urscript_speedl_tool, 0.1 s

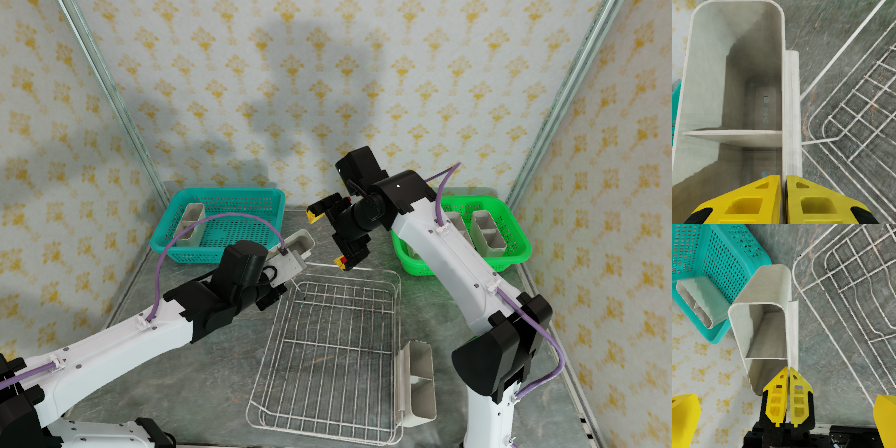R -20 520 460, -52 80 30, 53 58 -62, 90. L -131 609 445, 29 58 76, 57 53 -62, 3. Camera 810, 0 72 70, 100 0 0

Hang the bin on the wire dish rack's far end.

speedl(in_tool([-0.010, 0.002, 0.018, -0.02, -0.01, 0.04]), a=5) # right
rq_move(5) # right
speedl(in_tool([0.010, 0.026, -0.010, -0.02, 0.02, 0.09]), a=5) # left
rq_move(255) # left
